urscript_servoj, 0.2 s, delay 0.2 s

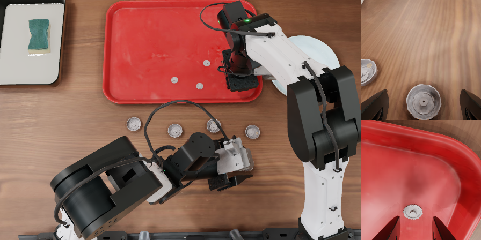R joints 20 127 93 -57 -1 100, 391 -111 26, -1 1 -100, -99 -16 0, 29. L joints -55 112 30 51 22 13, 185 -119 33, 15 -87 -48, -98 -18 1, 65. Camera 17 29 913, 30 0 -95, -2 -100 0
servoj([0.3413, 2.2130, 1.6309, -0.9950, -0.0141, 1.7438]) # right
rq_move(178) # right
servoj([-0.9554, 1.9548, 0.5196, 0.8817, 0.3921, 0.2236]) # left
rq_move(83) # left

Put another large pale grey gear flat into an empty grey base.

servoj([0.3412, 2.2688, 1.6398, -0.9883, -0.0364, 1.7446]) # right
rq_move(176) # right
servoj([-0.9566, 1.9553, 0.5196, 0.8846, 0.3894, 0.2226]) # left
rq_move(82) # left
